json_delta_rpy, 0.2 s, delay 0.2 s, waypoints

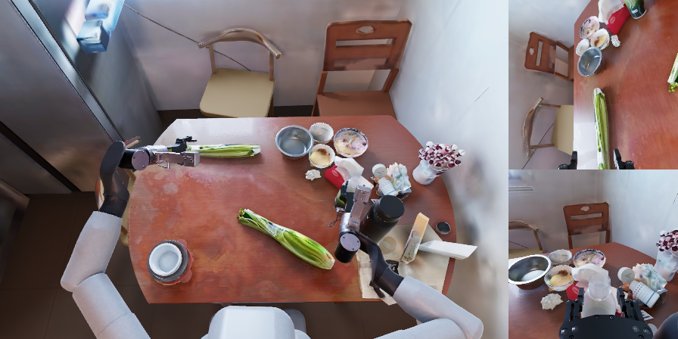R 528 -377 230, 91 -34 -24, -35 -94 0, 52. L 667 187 309, 51 -53 -67, -78 5 -63, 58. Camera 53 -20 1241, 49 -1 -87, -5 -100 -2

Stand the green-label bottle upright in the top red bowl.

{"right": {"position": {"x": 23.7, "y": -7.1, "z": -4.0}, "rotation": {"roll": 0.1, "pitch": -0.1, "yaw": -0.2}, "grip": 0.72}, "left": {"position": {"x": -1.0, "y": 0.5, "z": 0.5}, "rotation": {"roll": 0.5, "pitch": -0.2, "yaw": 0.1}}}
